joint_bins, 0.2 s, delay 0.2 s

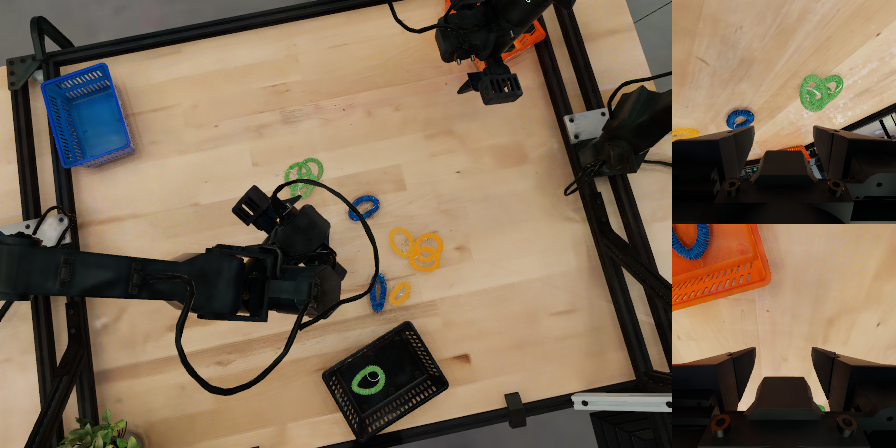R joints -44 83 52 -48 -11 -45, 167 -246 80, -3 25 -97, -100 -4 2, 53. L joints -14 113 67 -19 -43 -35, -6 30 60, 57 -48 -67, 78 56 26, 54. Camera -130 9 714, 15 -2 -99, -20 -98 -1

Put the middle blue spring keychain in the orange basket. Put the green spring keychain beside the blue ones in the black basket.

146 127 121 146 125 144 172 136 128 120 143 127 138 177
